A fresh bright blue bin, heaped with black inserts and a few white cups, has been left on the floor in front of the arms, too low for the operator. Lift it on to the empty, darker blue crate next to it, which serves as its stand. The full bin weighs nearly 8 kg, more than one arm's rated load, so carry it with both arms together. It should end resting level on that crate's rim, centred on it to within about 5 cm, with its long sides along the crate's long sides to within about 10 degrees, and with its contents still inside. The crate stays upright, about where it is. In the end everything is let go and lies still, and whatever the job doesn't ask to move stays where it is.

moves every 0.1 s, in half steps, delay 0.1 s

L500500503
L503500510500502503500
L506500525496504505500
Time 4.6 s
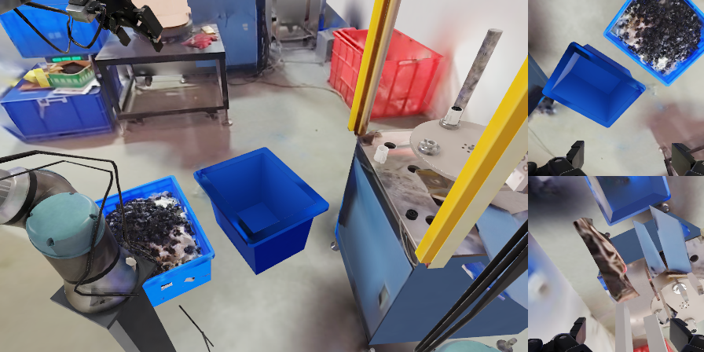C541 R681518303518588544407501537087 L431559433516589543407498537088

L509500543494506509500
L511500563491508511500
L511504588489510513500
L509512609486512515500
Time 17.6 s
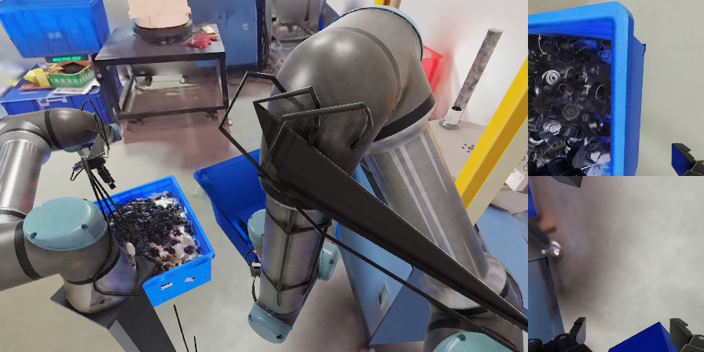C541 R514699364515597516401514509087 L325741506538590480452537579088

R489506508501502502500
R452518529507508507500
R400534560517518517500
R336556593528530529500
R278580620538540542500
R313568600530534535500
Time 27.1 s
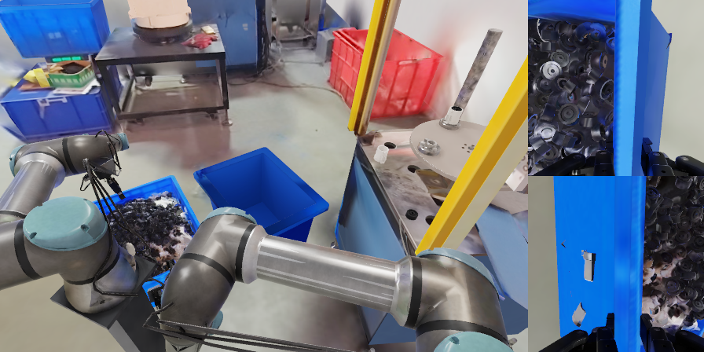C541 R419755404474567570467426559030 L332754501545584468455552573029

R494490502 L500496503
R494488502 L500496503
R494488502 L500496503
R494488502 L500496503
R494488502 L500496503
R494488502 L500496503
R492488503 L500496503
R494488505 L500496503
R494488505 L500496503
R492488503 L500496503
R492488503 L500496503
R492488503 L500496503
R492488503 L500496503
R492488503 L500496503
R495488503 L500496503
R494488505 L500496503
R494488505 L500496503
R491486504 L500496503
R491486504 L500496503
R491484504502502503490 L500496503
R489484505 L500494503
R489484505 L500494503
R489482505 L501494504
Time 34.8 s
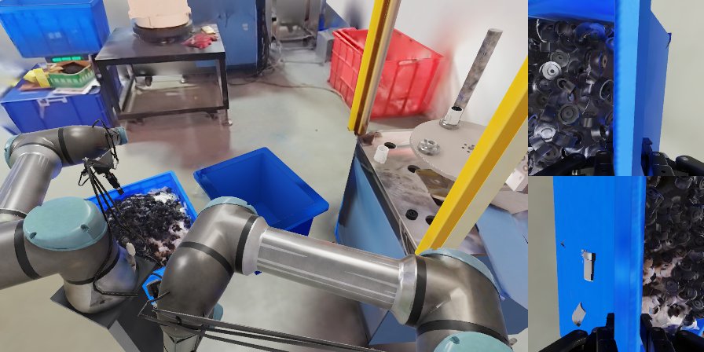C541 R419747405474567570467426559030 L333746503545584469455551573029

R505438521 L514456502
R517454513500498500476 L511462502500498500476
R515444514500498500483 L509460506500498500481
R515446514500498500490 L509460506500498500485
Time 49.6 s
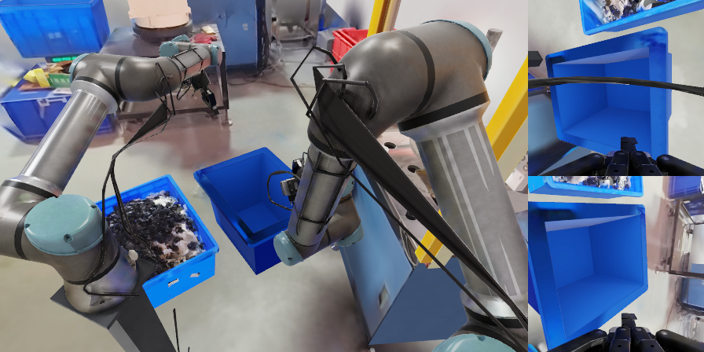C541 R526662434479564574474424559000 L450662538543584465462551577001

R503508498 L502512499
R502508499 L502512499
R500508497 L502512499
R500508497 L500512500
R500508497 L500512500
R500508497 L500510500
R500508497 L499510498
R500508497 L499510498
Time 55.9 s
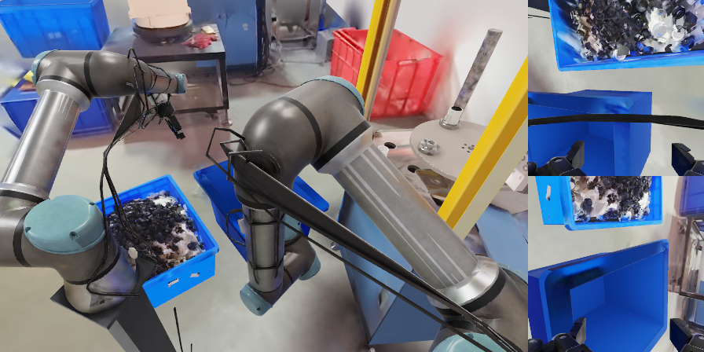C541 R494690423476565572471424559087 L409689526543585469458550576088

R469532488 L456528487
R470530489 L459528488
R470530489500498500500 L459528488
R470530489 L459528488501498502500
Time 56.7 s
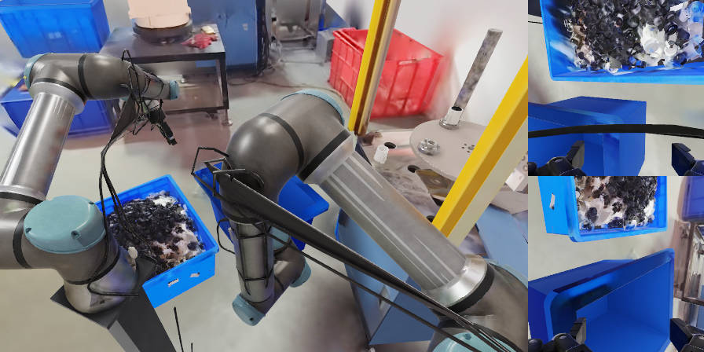C541 R487696420475565572470425558087 L400695524543585470456549575088

R469530488500498500500 L456528487500498500500
R469530488 L459526488
R469530488499498498500 L459526488
R469530488 L458526486
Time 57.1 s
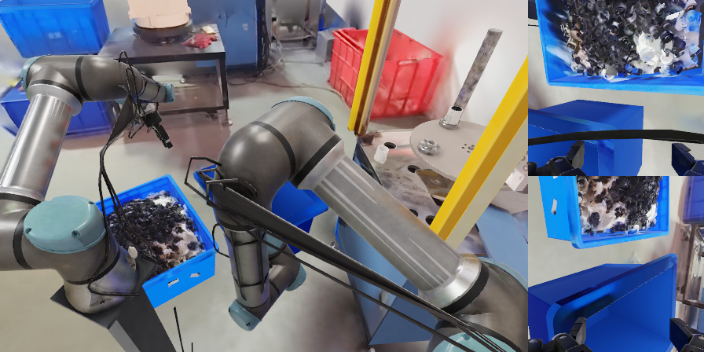C541 R483699419475565572469424558087 L395698522543585470456549575088

R469530488 L458528486500498500500
R469532488497498500500 L458528486
R469532488 L458528486
R469532488 L458528486500498500500
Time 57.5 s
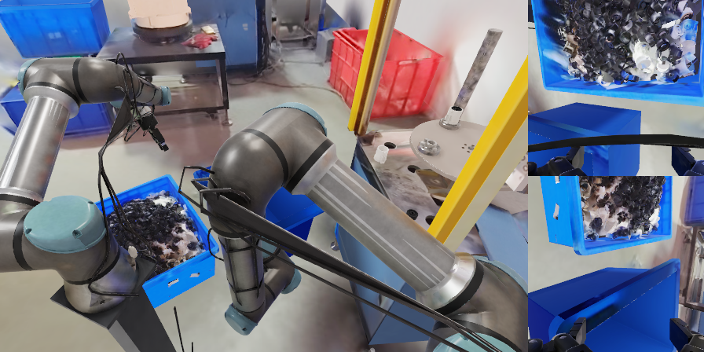C541 R479702418475565571469425558087 L390701521543585470456549575088

R471532487 L456528487
R472530488500498500500 L459526488
R472530488 L459526488501498502500
R472530488 L459526488
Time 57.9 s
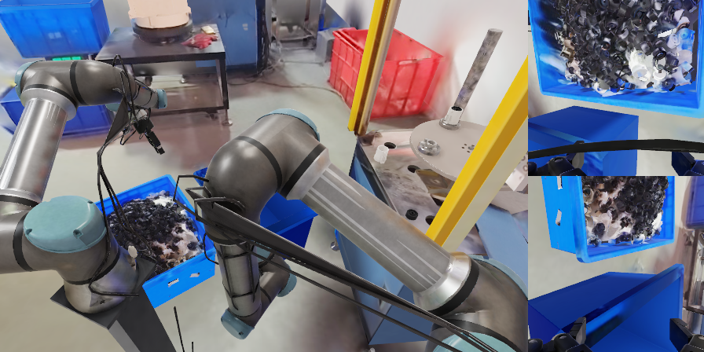C541 R476705416474566571469425558087 L386704519544585471455549575088

R471530487 L457526489
R469530488499498498500 L458528486
R469532488 L458528486500498500500
R469532488 L458528486
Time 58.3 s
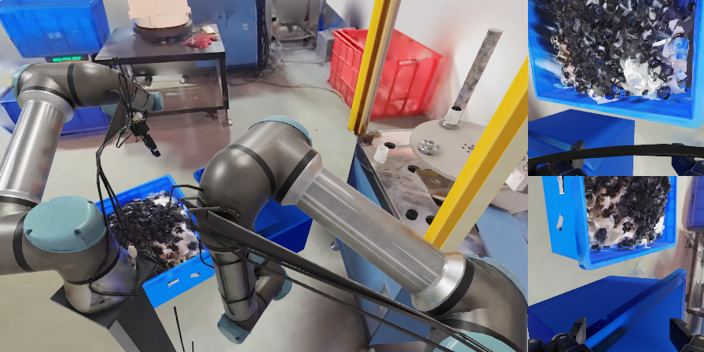C541 R472708415474566571469425558087 L381707518543585471454548575088

R469532488499498498500 L456528487
R472530488 L457524489
R472530488 L457524489501498502500
R471530487500498500500 L457524489
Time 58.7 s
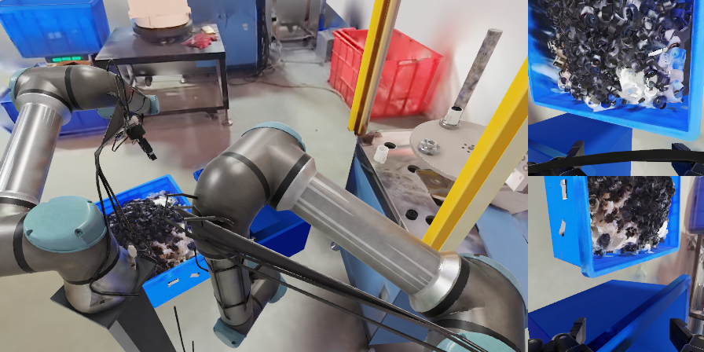C541 R468712414473566570468425558087 L376710517544585471454548574088

R471530487 L457526489
R471532487 L457526489
R469532488 L457528489500498500500
R469532488499498498500 L457526489
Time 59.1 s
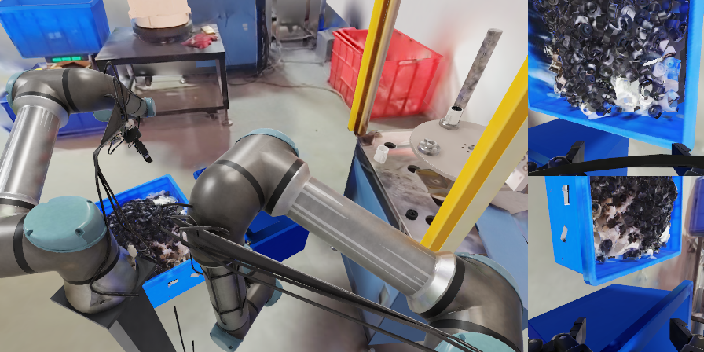C541 R464715412473566570468425558087 L371713515543586472453548574088

R469532488 L457526489
R472530488 L459526488
R472530488 L459526488500498500500
R472530488500498500500 L459526488
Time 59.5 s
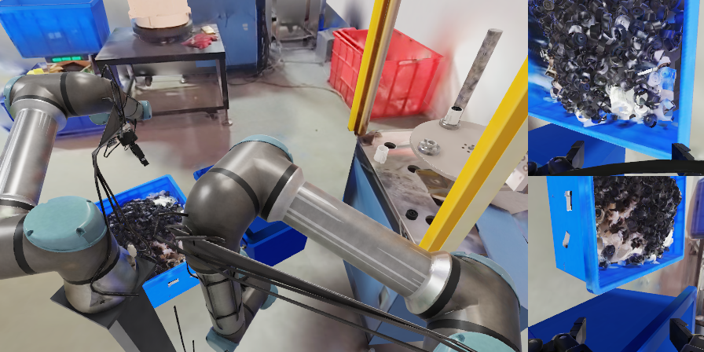C541 R461718411473566570467425558087 L366716514544586472453548574088

R471532487 L459526488
R471532487 L457526489501498502500
R471532487499498498500 L457526489
R471532487 L456526487
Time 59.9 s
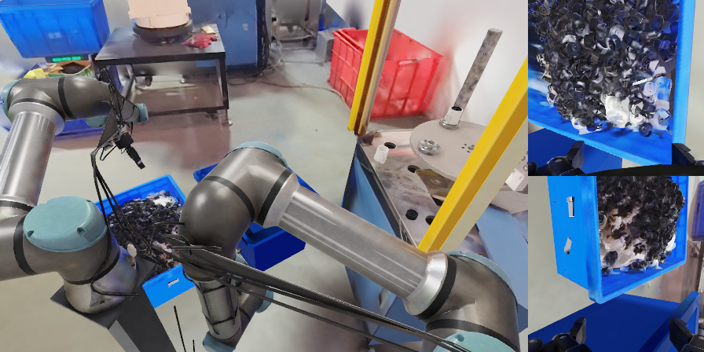C541 R457721410472566570467425557087 L362719513544586473452548574088

R469532488 L456526487503498500500
R472530488499498498500 L459524488
R472530488 L459524488
R472530488 L459526490
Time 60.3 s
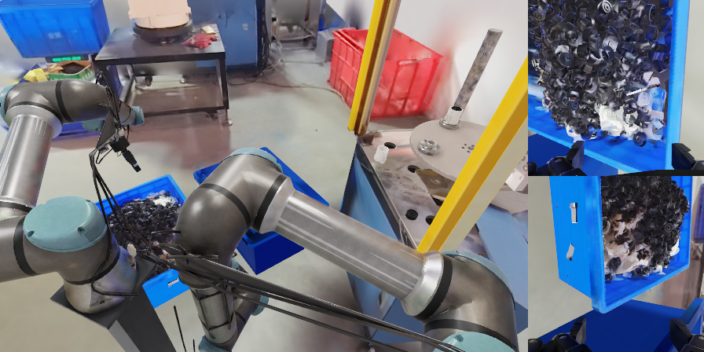C541 R453724409472566570466425557087 L357722511544586474452547574088

R471532487500498500500 L457526489500498500500
R471532487 L457526489
R471532487 L456526487
R471532487500498500500 L456526487
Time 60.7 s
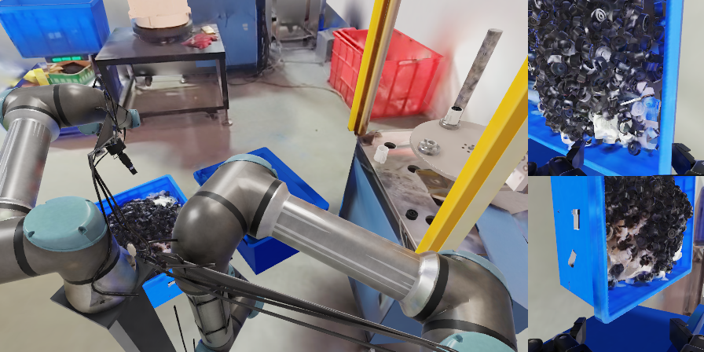C541 R450727407471566569466425557087 L352725510544586474451547574088

R471532487 L456526487500498500500
R472530488 L459526488
R472530488499498498500 L459526488
R472530488 L459526488
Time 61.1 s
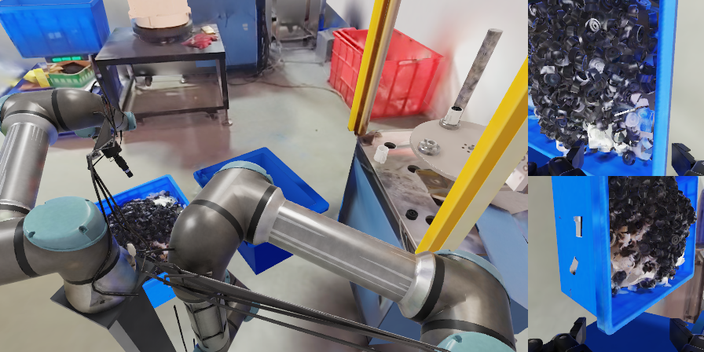C541 R446730406471566569466425557087 L347728509544586474451547573088

R471532487 L459526488501498502500
R471532487 L459526488
R471532487499498498500 L459526488
R471532487 L457526489
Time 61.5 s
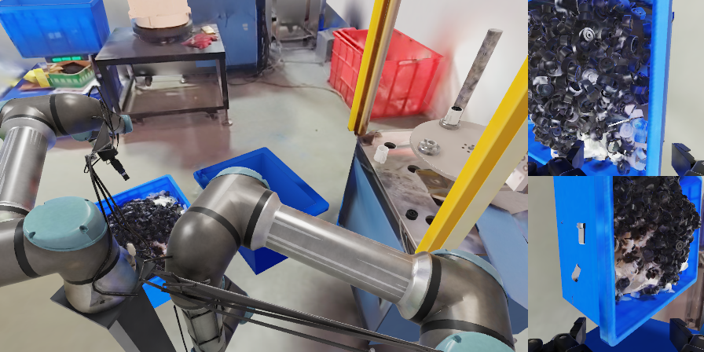C541 R442733405470566569465425557087 L343731507544586475450547573088

R471532487 L457526489500498500500
R472532488500498500500 L459524488
R475530489 L462524488
R476528490 L465522488
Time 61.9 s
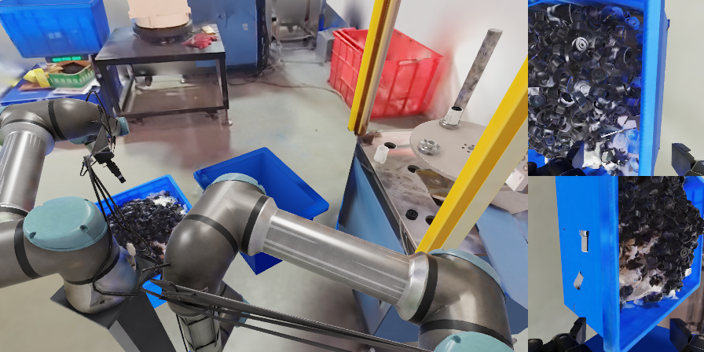C541 R438737403470566569465425557087 L338734506544586475450547573088

R479526491 L467520489501498502500
R480524490499498498500 L469518491
R481522491 L471516491
R484520492 L474516494
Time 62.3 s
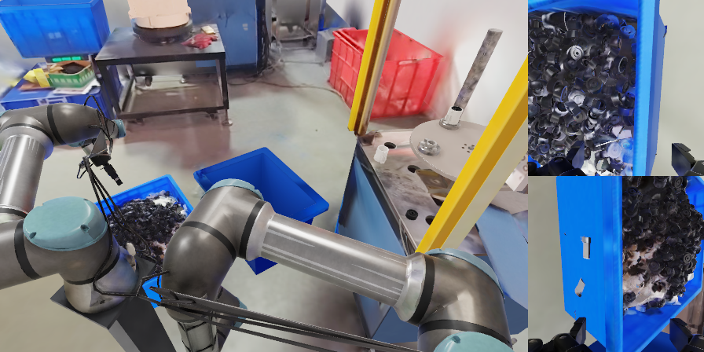C541 R435739402470566569465425556087 L334737505544586475449546572088

R485518493 L477514495
R487518492 L478512494
R490516493 L481512494
R491516494 L483510493
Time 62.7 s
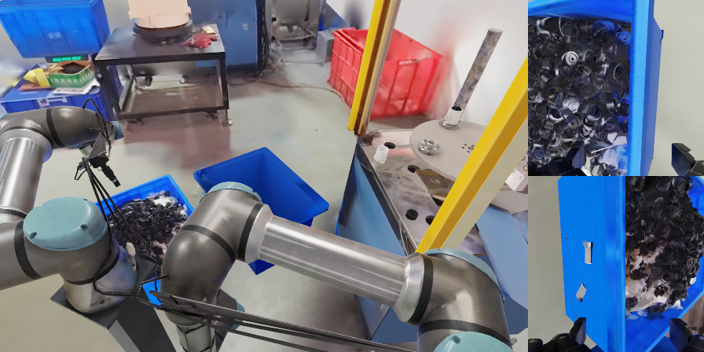C541 R433741402469566568464426557087 L331738504544587476449546572088

R491514494 L484510494
R494514495 L487508495
R494514495 L487508495
R495512496 L489506495
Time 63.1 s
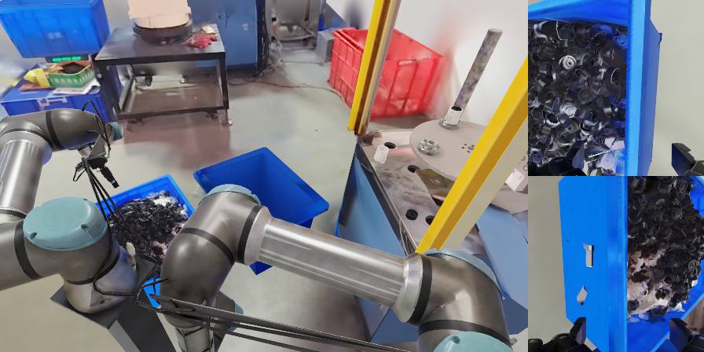C541 R432742401469566568464426557087 L330739504544587476449546572088

R495512496 L489506495
R497510495 L490506497
R497510495500498500500 L490506497
R497510495 L490506497
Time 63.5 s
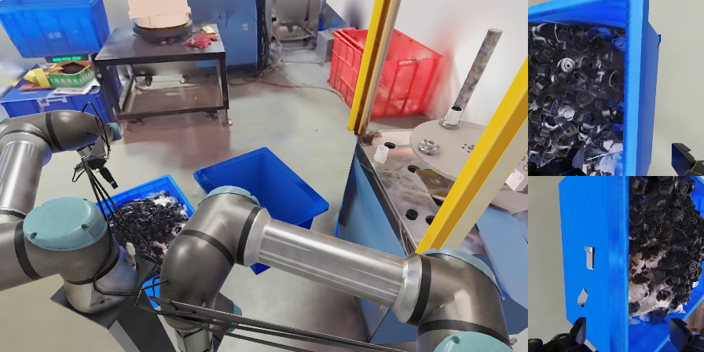C541 R431743401469566568464426557087 L328740503544587476449546572088

R497510495 L490506497500498500500
R497510495 L490506497
R497510495 L490504497
R497510495 L492504496
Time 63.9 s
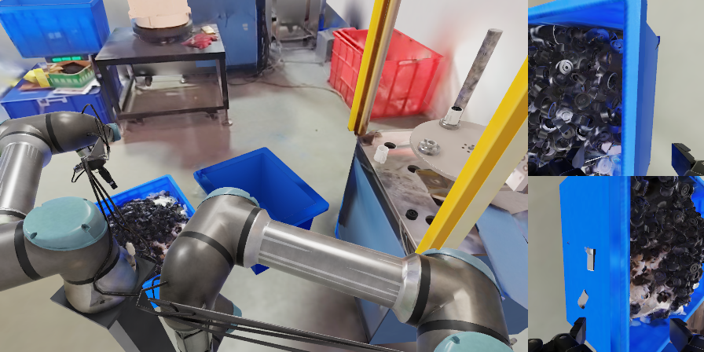C541 R431743401469566568464425556087 L328741503544587476448546572088

R495510496 L492504496
R496510498 L492504496
R498510497 L492504496
R499508498 L493504497
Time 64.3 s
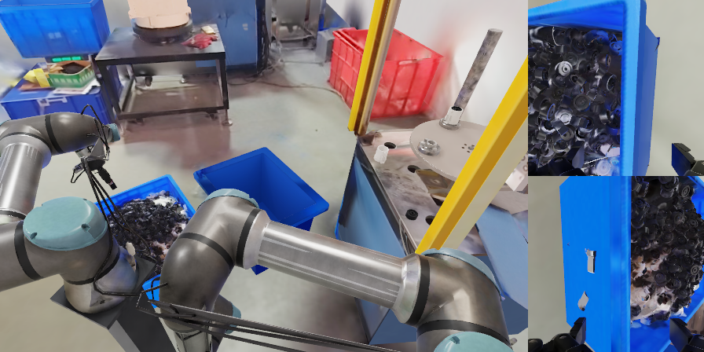C541 R430744401469566568464425556087 L327741503544587476448546572088

R500508497 L495502496
R500506497 L496502498
R502506496
R503506498
R503506498
R503506498
R503506498
R503506498
R502506499
R502504499
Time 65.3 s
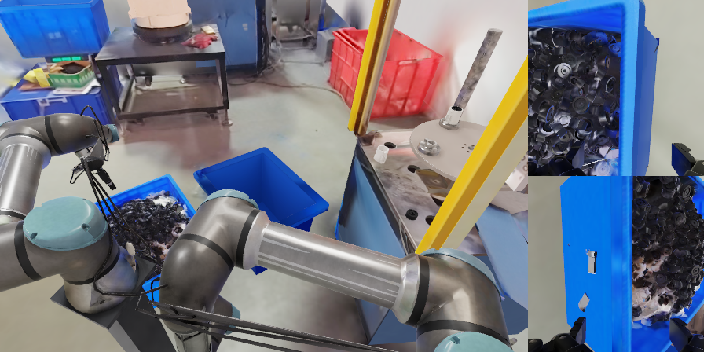C541 R430744400469566568464425556087 L326742503544587476448546572088

hold
hold
hold
hold
R491508504502502496486 L502510499498500497487
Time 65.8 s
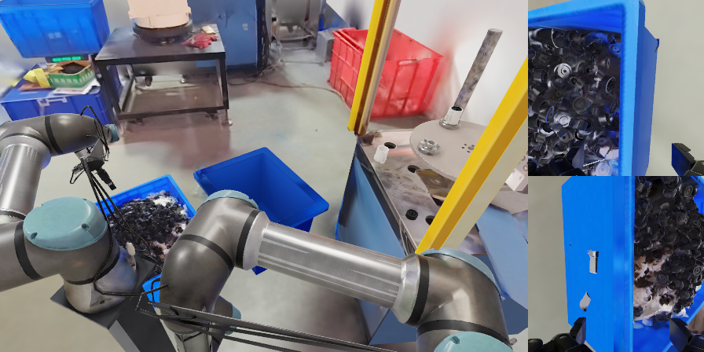C541 R430745400469566568464426556087 L326742503544587476448546572088

R483514507504504495486 L505518497494500495487
R480518510504506492486 L506524498493498493487
R477522512506508491490 L508528497491498494490
R477522512506508491480 L508528497491498494485
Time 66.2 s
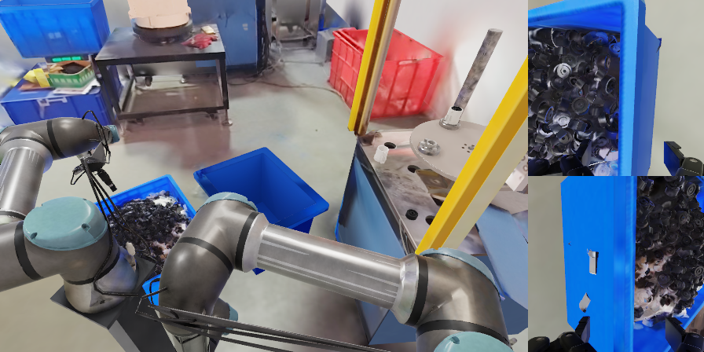C541 R428746401471566569463426556076 L326743502545586475449548571075

R477522512506508491486 L506528495491498494486
R478520511504508492486 L506526495491498494486
R484518512504506495478 L509524496494500495490
R488516514502504496485 L509522496495500496491
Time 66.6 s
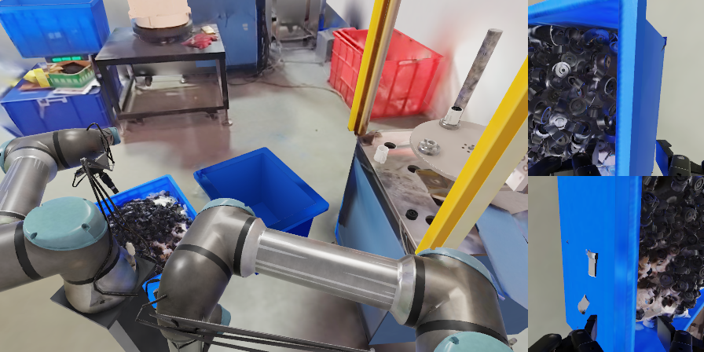C541 R426749402476566571462426555063 L327747502547583472449552569061

R491516514502502499492 L511518495499500498492
R493514515502502499492 L511518495499500498492
R496512515 L511516495500500500492
R499512516 L509514496
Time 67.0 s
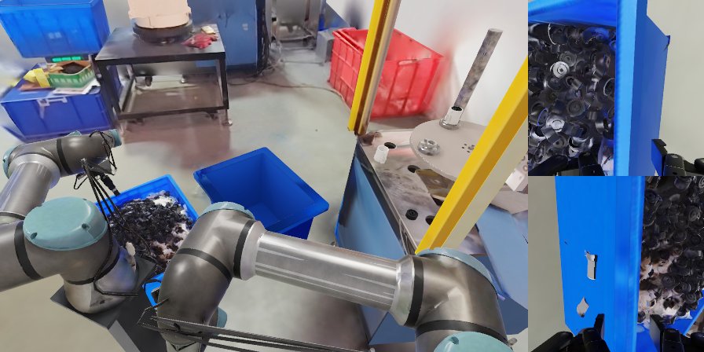C541 R424751404477565572462426555051 L328749501548583471450553568053

R498510514500500500494 L509512496500500500494
R499510513500500500494 L507508500500500500494
R498508511500500500494 L507506500500500500494
R498508511 L507504503
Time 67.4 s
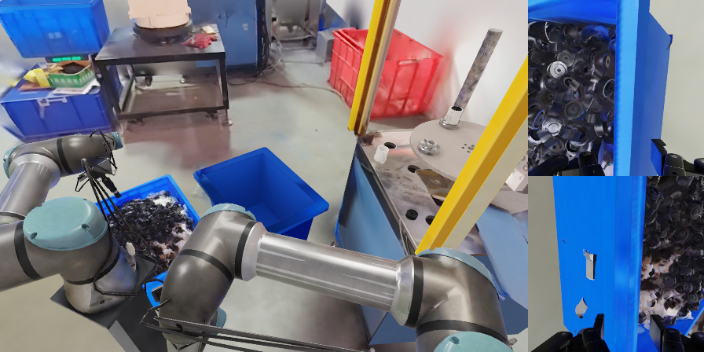C541 R424752405478565572462426555050 L329751500548582470450554568050

R500508510 L507504500
R499506508 L507506500
R499506508 L507506500
R499506508 L506504501
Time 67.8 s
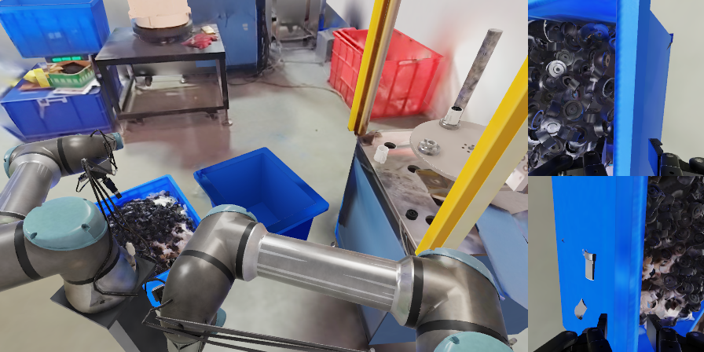C541 R423753406478565572462426555045 L330752500548582470450554568047

R500504507 L506502501
R500504507500500500495 L504504499502500499495
R500504507500500500495 L504504499500500500495
R500506507500500500495 L504502502502500499495
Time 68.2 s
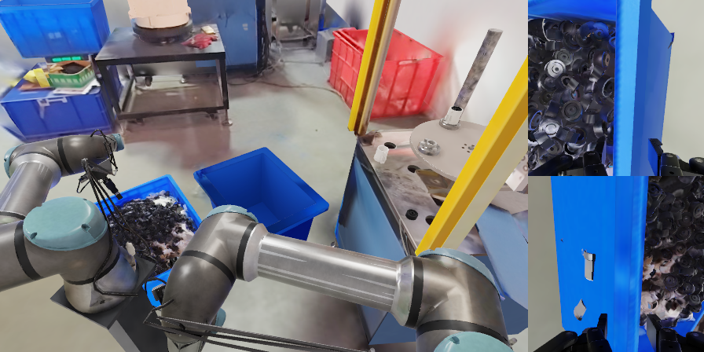C541 R423753407478565572462426555045 L330753499548582470450554568047

R500506507 L504502502
R500504507 L504500502
R499504506500500500495 L504502502501500502493
R499504506500500500495 L504500502501500502493
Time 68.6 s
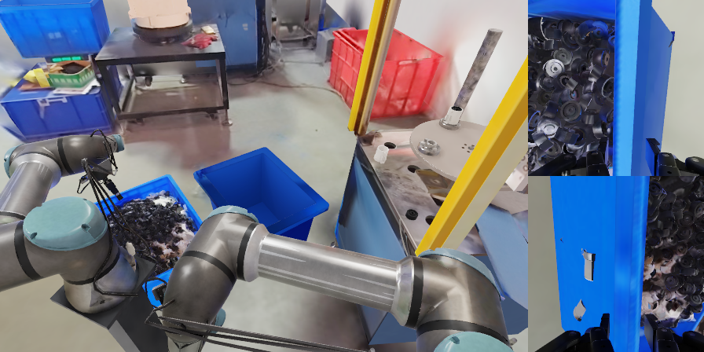C541 R423754407478565572462426555040 L331754499549582471450554568042

R501502504500500500492 L502498503501500502489
R501502504500500500492 L502496503500500500489
R502502503500500500491 L501496504500500500493
R502502503500500500494 L501496504500500500493
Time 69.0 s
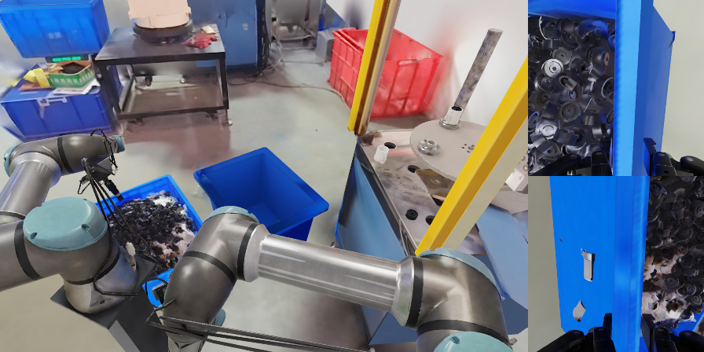C541 R423754408478565572462426555035 L331754499548582471450554568033

R501502502500500500492 L501498504500500500494
R501500502500500500493 L503500500500500500494
R501500502500500500469 L503502500500500500472
R501500502500500500470 L503502500500500500472
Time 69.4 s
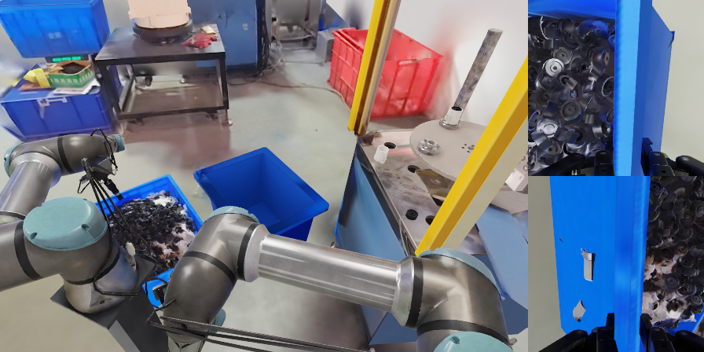C541 R423754408478565572462426555030 L331754499548582471450554568029

R501500502500500500470 L503502500500500500472
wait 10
R500500500 L500500500
R498498501
hold
R498496501
R497496502 L500498500
R497494502
R497494502
R495494503
R495492503 L501498502
R495492503
R492490503 L501496502
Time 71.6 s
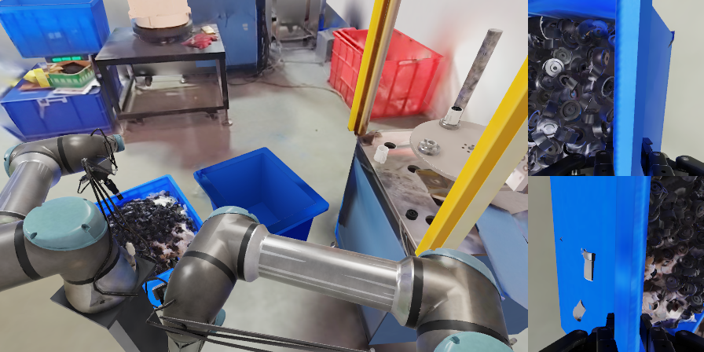C541 R423754408478565572462426555030 L331754499548582471450554568029

R492490503501500502490 L501496502
R492490503
R492490503
R494490505
R494490505
R494490505
R494490505
R492490503
R492490503
R492490503
R494490505
R494490505
R494490505
R494490505
R492488503
R491488504 L500496503
R491488504 L500496503
R491486504 L500496503
R489486505 L500496503
R489484505 L500494503
R489484505502500503490 L500494503
R487484507 L500494503
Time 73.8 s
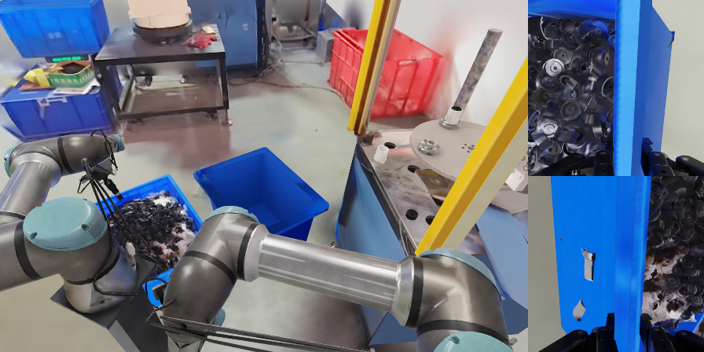C541 R423754408478565572461426555030 L331754499548582471450554568029

R487482507 L500494503
R487482507 L500494503
R487482507 L501494504
R487482507 L501494504
R487482507 L500494503
R487482507 L500494503
R487482507 L501494504
R487482507 L501494504
R487482507 L501494504
R487482507 L501494504
R487482507 L501494504
R487482507 L501494504
R487482507 L501494504
R487482507 L501494504
R487482507 L501494504
R487480507503500505490 L501494504
R486480508503500505490 L501492504
R486478508503500505490 L501492504
R486478508503502505490 L501492504
R486476508502502506490 L501492504
R486476508502502506490 L501490504
R486474508502502506490 L501488504
R486474508503500505490 L501488504
R486472508 L501486504
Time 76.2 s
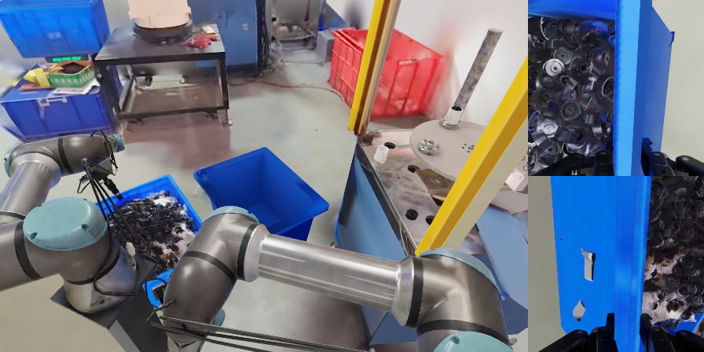C541 R423754408478565572461426555030 L331754499548582470450554568029

R486470508 L501486504
R486468508503500505490 L501484504
R484468509503500505490 L502482506
R484464509502502506490 L500480507
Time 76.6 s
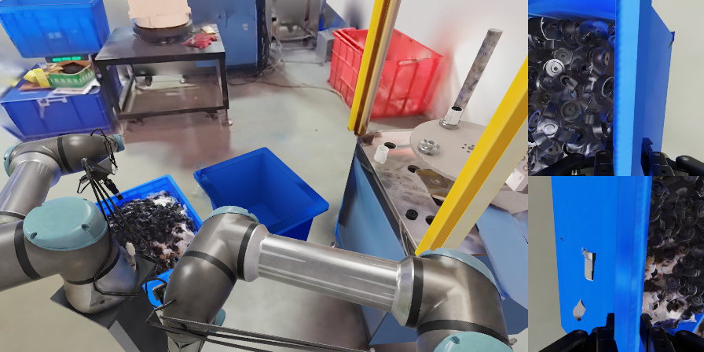C541 R423754408478565572461426555030 L331754499548582470450554568029

R483462510502502506490 L500478507
R483460510503502508490 L500476507
R484460509502502506490 L500476507
R484462509503500505490 L500478507
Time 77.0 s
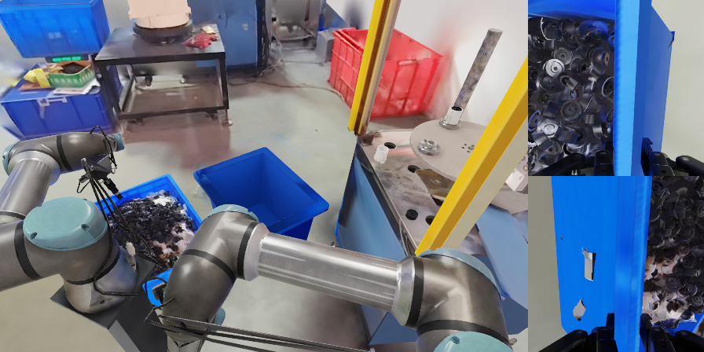C541 R423753408478566572461426555030 L331752499548582470450554568029

R484464509503500505490 L500482507
R484468509503500505490 L500484507
R484470509503500505490 L500486507
R484470509505500506490 L500486507
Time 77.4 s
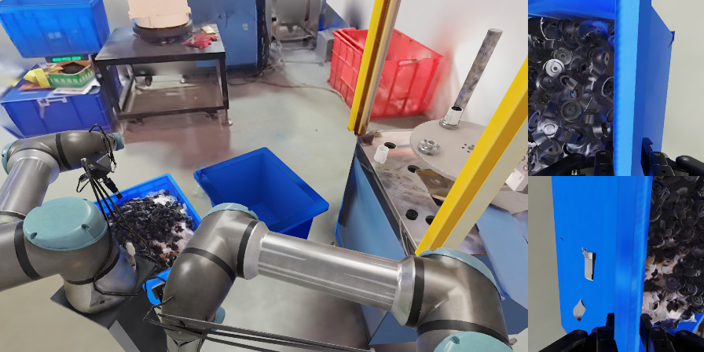C541 R423752408478566572461426555030 L331752499548582470450554568029

R484472509505502506490 L500486507
R483472510505502506490 L500486507
R484472509503502508490 L500488507
R484472509503502508490 L500488507
R484472509502500506490 L500488507
R484472509503500505490 L500488507
R484472509503500505490 L500488507
R485472510503500505490 L500488507
R485472510503502505490 L500488507
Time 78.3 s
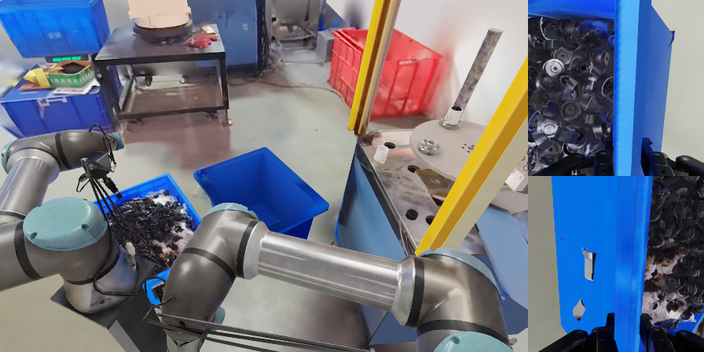C541 R423752408478565572461426555030 L331751499548582470450554568029

R485472510503502505490 L500488507
R485470510502502506490 L500486507
R484468512503500505490 L500486507
R485464513505500506490 L499482506
R485462513505500506490 L497478507
R486456515503500508490 L496472505502498499490
R486450515503498508490 L495468503
R487444517503498508490 L495462503502496499490
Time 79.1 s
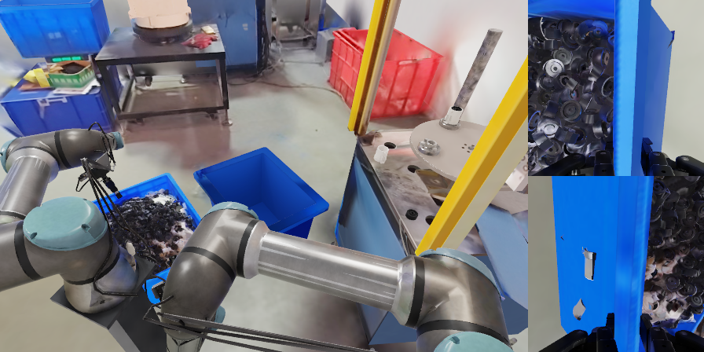C541 R423751408478565572460426555030 L330750499548582470450554568029

R487438519503498508490 L492456503
R488432521503498505490 L492450503502494499490
R488428521503496505490 L492446503502494499490
R487434519503498505490 L492452503
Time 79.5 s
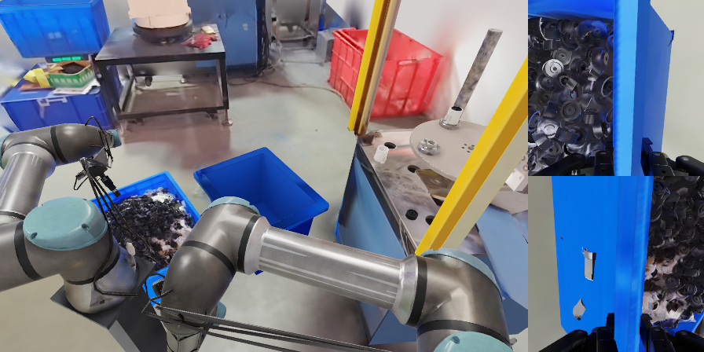C541 R423748409477565572460426554030 L330747498549582471449554567029

R487432519505496506490 L495452503
R487430519503496508490 L494450502502496499490
R488432518503496508490 L495452503
R490430520503498508490 L494448502500494500490
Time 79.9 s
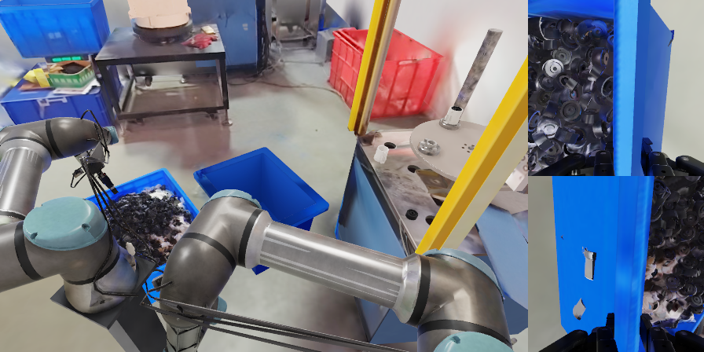C541 R424743410476566572459426553030 L329742498549582472448554566029

R488426521503498508490 L494446502
R490430520505498506490 L495450503
R488428521505498506490 L495448503
R490426520505496506490 L495446503502496499490
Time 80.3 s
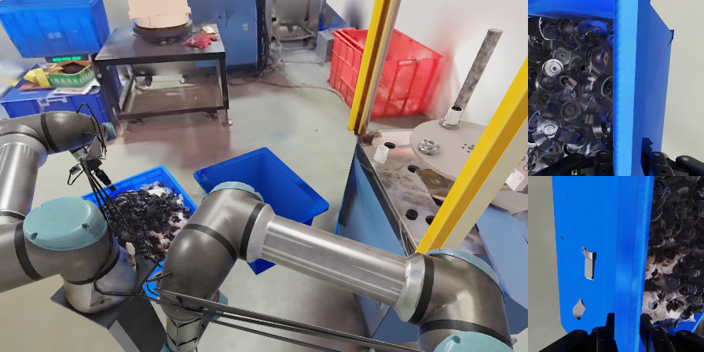C541 R424738411475566571458426553030 L328737498549583473447554565029

R488430518505496506490 L495450503
R488428518503496508490 L495446503502494499490
R488426518503498508490 L495446503
R488432518503498508490 L495450503
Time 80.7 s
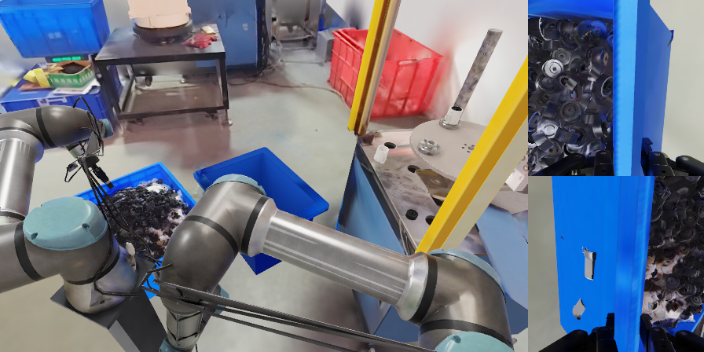C541 R425733412473565571457426552030 L327733497550583473446554565029

R488432518503498508490 L498450504
R488430518503498505490 L498448504502496499490
R490432517503498505490 L498450504
R490432517503498505490 L498452504
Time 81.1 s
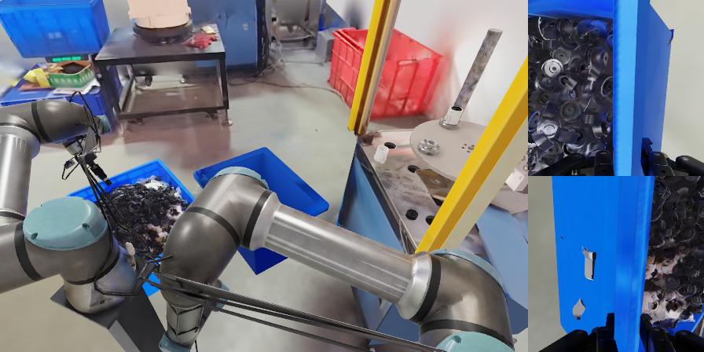C541 R425729413472565570457426552030 L326728497550583474445553564029

R489442515505498506490 L498460504
R488452514503500508490 L501470504
R487460512503500508490 L501478504
R487464509503500508490 L502482506
